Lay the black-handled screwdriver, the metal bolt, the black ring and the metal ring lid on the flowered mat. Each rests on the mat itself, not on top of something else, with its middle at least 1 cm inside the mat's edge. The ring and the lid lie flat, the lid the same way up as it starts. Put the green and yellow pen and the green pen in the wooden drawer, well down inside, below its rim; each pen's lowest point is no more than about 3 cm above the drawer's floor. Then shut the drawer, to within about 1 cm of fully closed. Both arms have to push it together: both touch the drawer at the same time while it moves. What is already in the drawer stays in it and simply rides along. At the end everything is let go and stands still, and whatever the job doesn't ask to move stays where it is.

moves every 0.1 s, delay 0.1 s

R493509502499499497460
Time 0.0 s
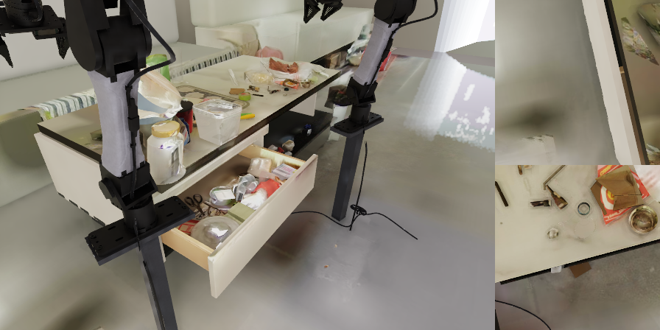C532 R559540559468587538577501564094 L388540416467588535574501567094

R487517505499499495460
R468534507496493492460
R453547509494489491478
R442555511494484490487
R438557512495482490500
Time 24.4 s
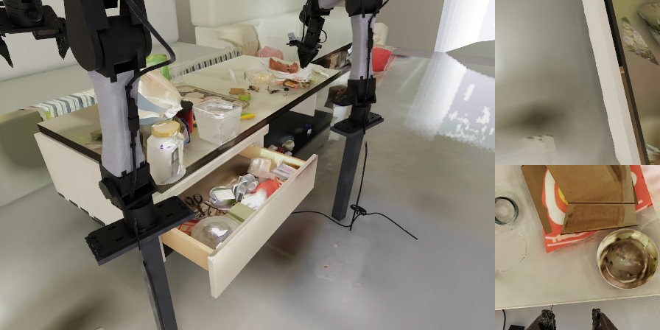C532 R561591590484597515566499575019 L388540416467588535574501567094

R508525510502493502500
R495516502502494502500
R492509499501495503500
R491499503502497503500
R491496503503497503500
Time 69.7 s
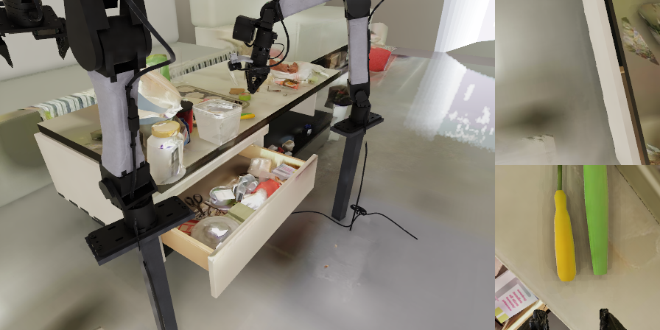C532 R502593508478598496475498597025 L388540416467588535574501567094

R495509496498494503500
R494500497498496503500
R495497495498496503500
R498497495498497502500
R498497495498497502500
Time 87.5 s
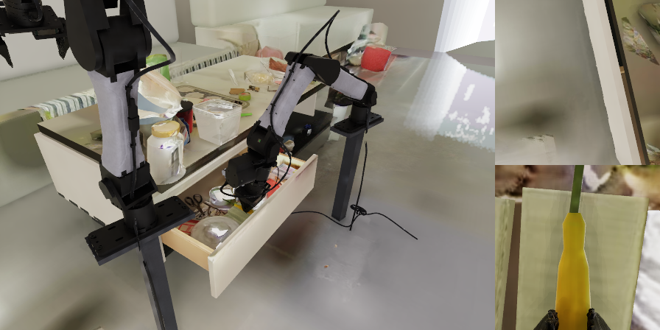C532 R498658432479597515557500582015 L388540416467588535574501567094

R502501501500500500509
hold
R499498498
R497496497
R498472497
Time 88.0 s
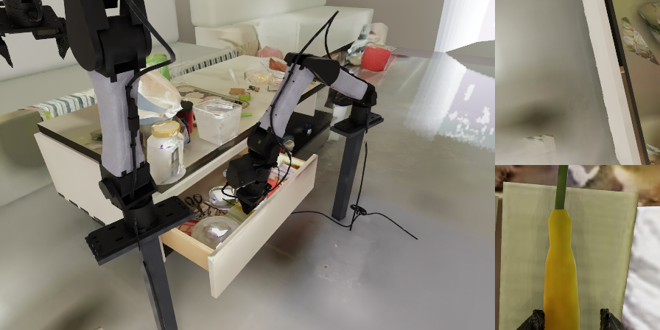C532 R499660433480597515557499582025 L388540416467588535574501567094

R499449498500500500500
R503422500
R504396500
R515385503499494503500
R528388508500488502500
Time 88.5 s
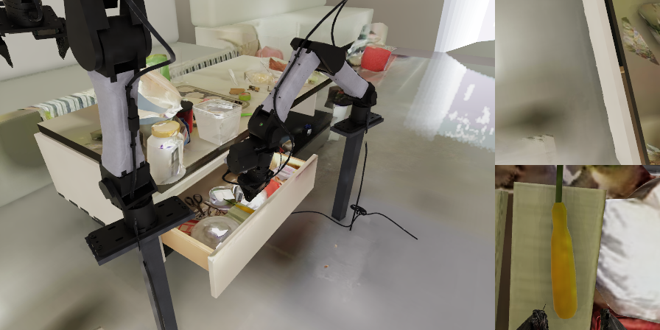C532 R500644434481597515556498583025 L388540416467588535574501567094

R544401520502482500500
R551410525502479499500
R554419536502477499500
R552424545501477500500
R550436557501477500500
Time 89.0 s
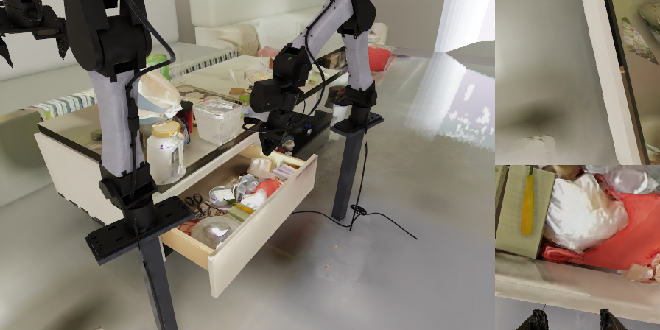C532 R517608446477597510537499593025 L388540416467588535574501567094

R547446565500477500500
R543455573501477500500
R541459574500475500500
R515457571500474502500
R491455568500473504500
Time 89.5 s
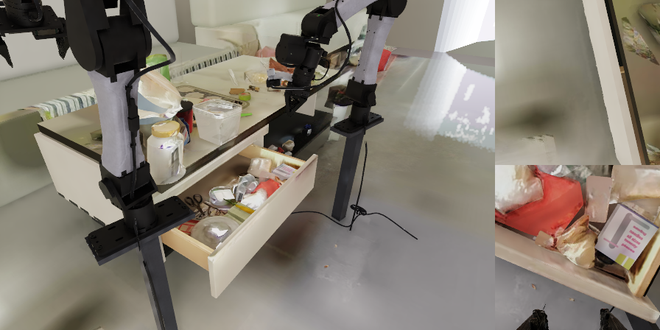C532 R531592473476597505518500598025 L388540416467588535574501567094

R455471559501471504500
R428481548501469505500
R422488539499468502500
R427489538498468501500
R433488535498472504500
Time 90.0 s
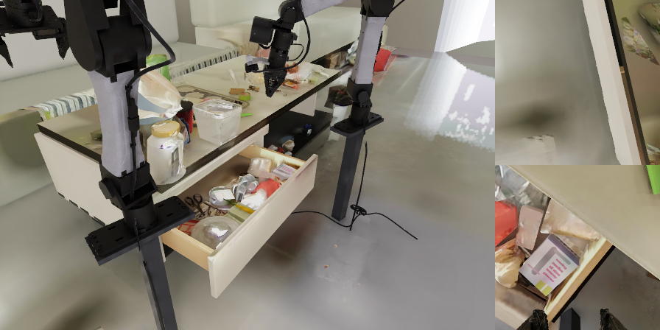C532 R509590503481598499492499600025 L388540416467588535574501567094

R438492532498476505500
R459507516499482505500
R475519505499488505500
R488510496499492506500
R489500495499495507500
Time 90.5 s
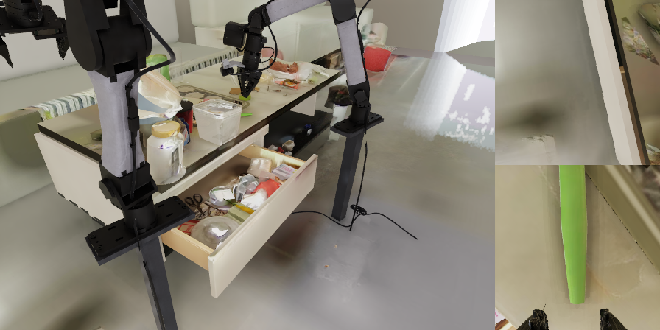C532 R496596513482598495475500597025 L388540416467588535574501567094

R488492495499497507500
R489490495499498506500
R491491494499499505500
R492491495499499505500
R492491495499499505500
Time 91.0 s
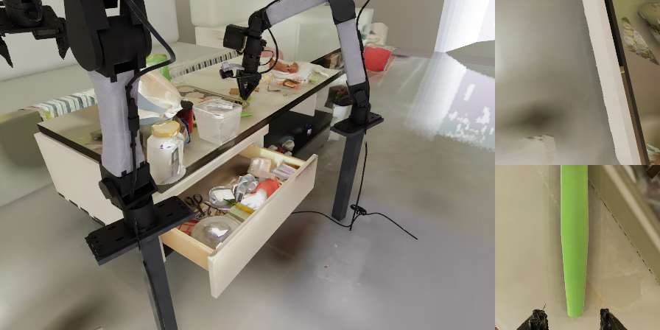C532 R495597513480598495472499596025 L388540416467588535574501567094

R493491495499499504500
R494491495499499504500
R494491495499499504500
R494491495499499504500
R494491495499499504500
R494491495499499504500
R494491496499499504500
R495492496499499503500
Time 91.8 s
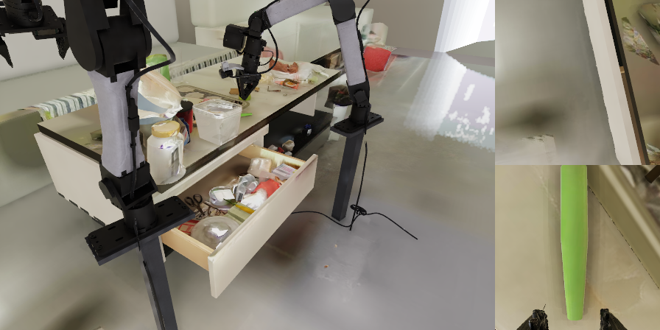C532 R494597512479598495472499596025 L388540416467588535574501567094

R496492497499499503500
R496492497
R496492498
R496492498
R496492498
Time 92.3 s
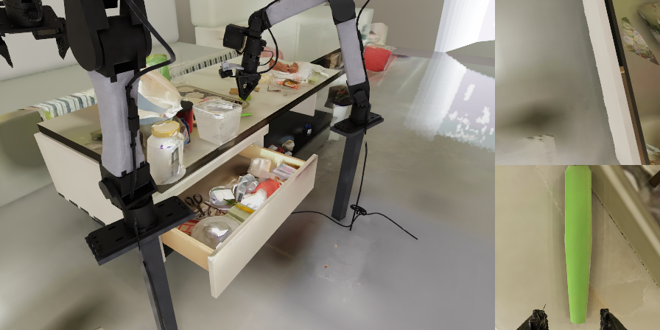C532 R494597512479597493472501596025 L388540416467588535574501567094

R496492499
R496492499
R496492499
R496492499
R496492498
R496492499
R492503495500501502515
R487513492500501502515
R484526491500501502509
R485540491
R491543494
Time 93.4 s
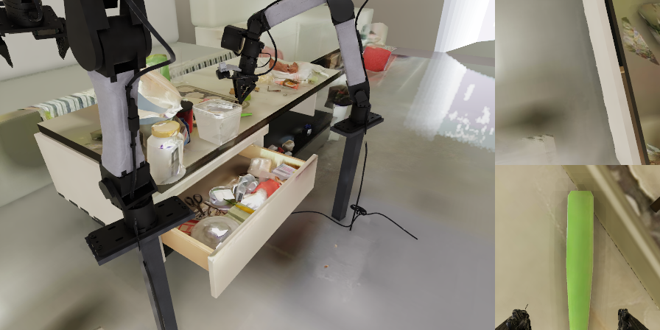C532 R490600510476597493471499596040 L388540416467588535574501567094

R495540497
R496527500500501500500
R496520503501500501500
R498514502
R500512501
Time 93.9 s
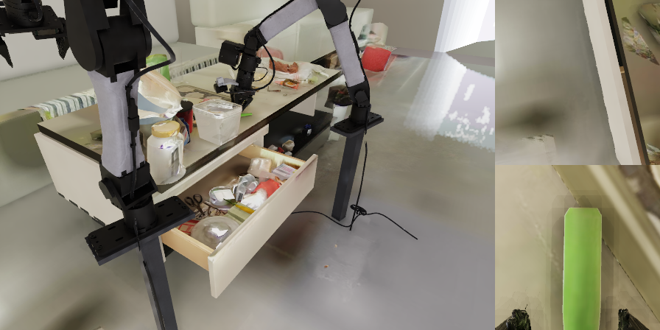C532 R488610510475597493471499596040 L388540416467588535574501567094

R502511501
R503511501
R504511501
R504511501
R505511501
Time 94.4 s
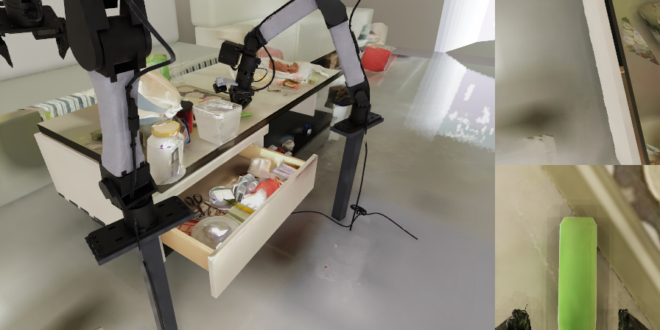C532 R487610510474596493471499596040 L388540416467588535574501567094

R504509501
R504507501
R503506501
R503506501
R503506501
R503506501
R503506501
R503505501
R502504501
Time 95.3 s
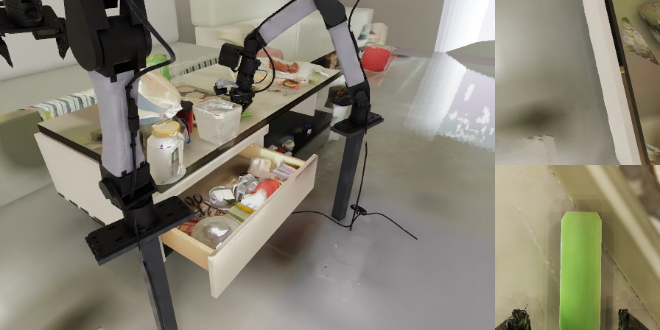C532 R488612510476597493471499596040 L388540416467588535574501567094

R501502501
hold
hold
R500501501500500500468
R500501501500500500468
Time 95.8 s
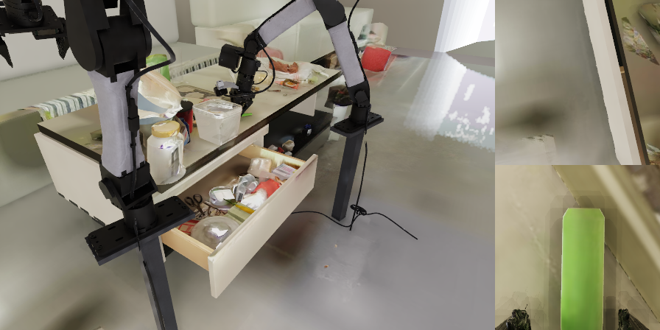C532 R488613510476597493471500596032 L388540416467588535574501567094

R501501501500500500484
R501500501500500500492
R501500501500500500492
R501500500500500500492
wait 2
R504474502500500501490
R508448503501500503490
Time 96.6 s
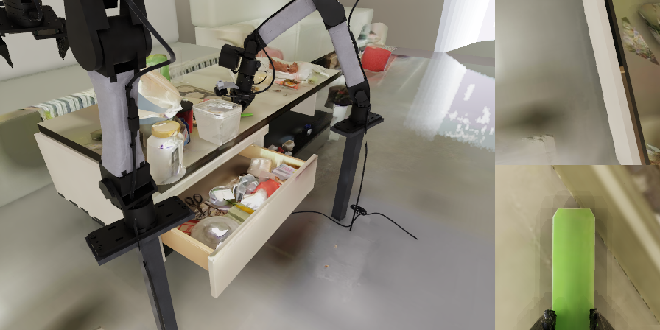C532 R488613510476597493471499596016 L388540416467588535574501567094

R514431503501500503490
R516415505501500505490
R511429506501500505490
R509454505
R508490502500500498490
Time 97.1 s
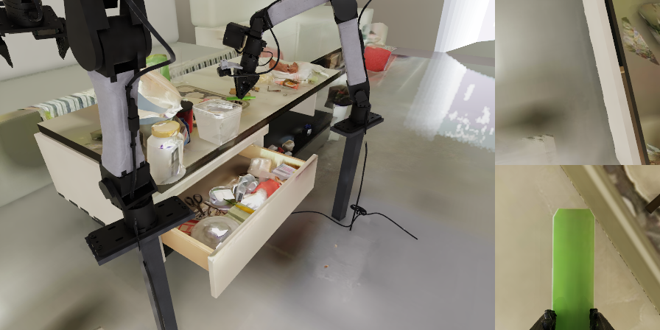C532 R491595511473596494470498595016 L388540416467588535574501567094

R505512501499500496490
R503511501
R502510501
R501503502
R498497502
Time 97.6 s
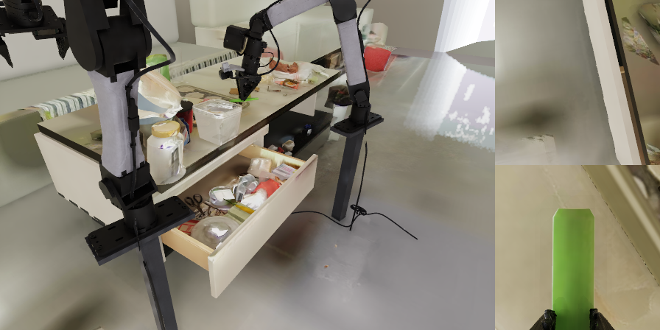C532 R494598511477597493470500595016 L388540416467588535574501567094

R498496502
R498496502
R498496502
R498496502
R498496502
R498496502
R498496501
R498497500
R498497500
R498497500
R508486494503502503490
R518476490505503506490
R540476476505506506490
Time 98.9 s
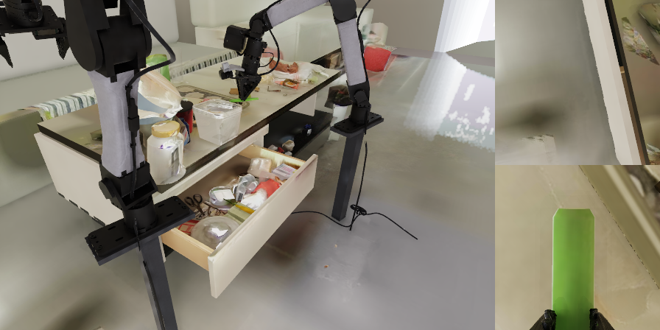C532 R495598511477597494471499596016 L388540416467588535574501567094

R555477463504509506490
R563484453502515506490
R566492453501521505490
R568499452501526502490
R569503452502529500490
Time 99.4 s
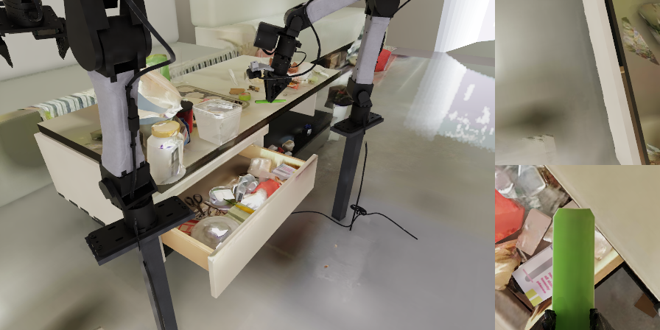C532 R519594493474596497478497598016 L388540416467588535574501567094

R534508438500532502490
R503512427499535504490
R473517427499538505490
R453515427498539508490
R449511434500539509490
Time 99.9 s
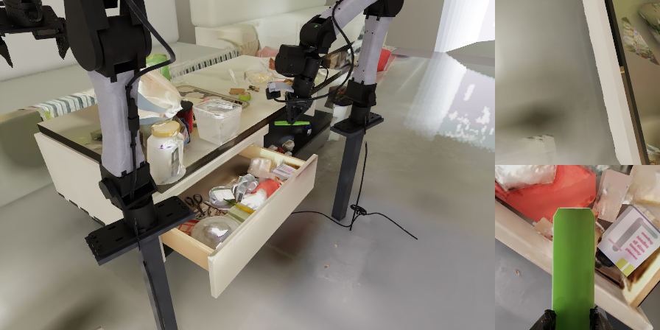C532 R529601463478598504503496600016 L388540416467588535574501567094

R455511439502536507490
R458517441503534506490
R460522444504532504490
R460536456505529503490
R461546467506525502490
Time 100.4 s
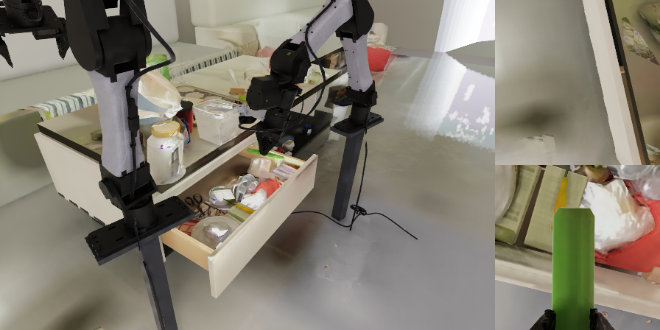C532 R508611433476597509540501592016 L388540416467588535574501567094

R463554484505520503490
R462557492503516505490
R479551504502509501490
R490545508501504499490
R496525508
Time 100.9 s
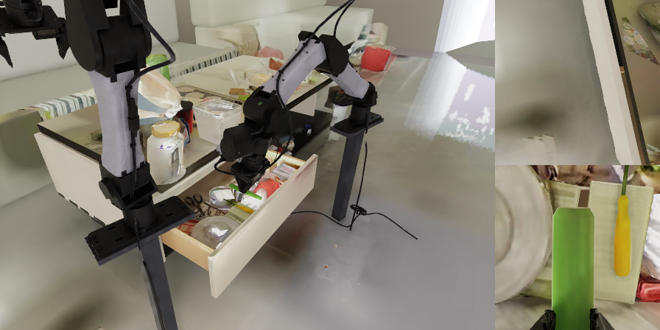C532 R495634424479597514555500583017 L388540416467588535574501567094

R500512504
R504508504
R506508505503500499490
R506507506504500499490
R507507506504500499490
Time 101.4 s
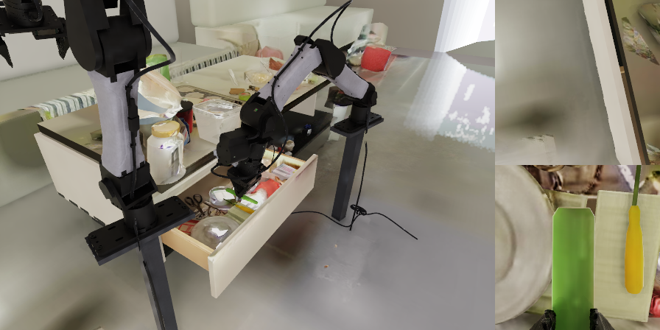C532 R493637424478597512556503583017 L388540416467588535574501567094

R507507507504500499490
R506507507504500499490
R506506507504500498490
R506505506504500499490
R506505506504500499490
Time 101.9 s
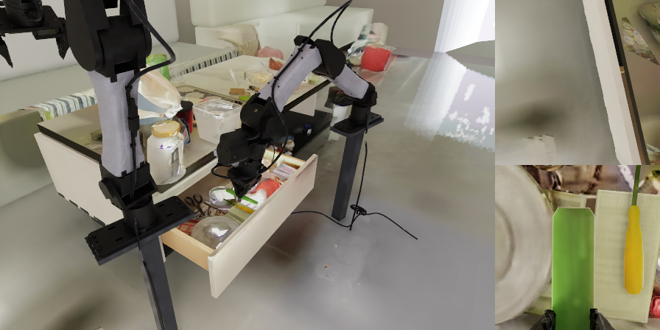C532 R493638424478597512556503583017 L388540416467588535574501567094

R506505506504500499490
R506505506504500499490
R506505506504500499490
R505505507504501499490
R504504507504501499490
R503503506503501499490
R503503506504501499490
R503503506504501499490
R503503506504501499490
R502502506503501499490
